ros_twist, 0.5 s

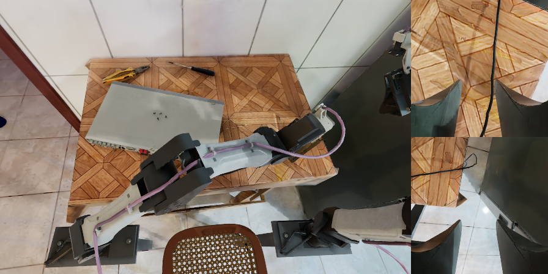R 283 -448 283, 50 -6 -86, 31 -92 24, 41. L 265 -277 83, 43 -70 -58, -85 -52 0, 41. Camera -16 70 681, 45 -9 -89, -3 -100 9

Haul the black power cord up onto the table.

right_twist: {linear: {x: 0.003, y: -0.021, z: -0.006}, angular: {x: -0.05, y: -0.02, z: 0.08}}
right_gripper: {position: 0.040}
left_twist: {linear: {x: 0.011, y: -0.046, z: -0.052}, angular: {x: -0.01, y: -0.01, z: -0.02}}
left_gripper: {position: 0.040}
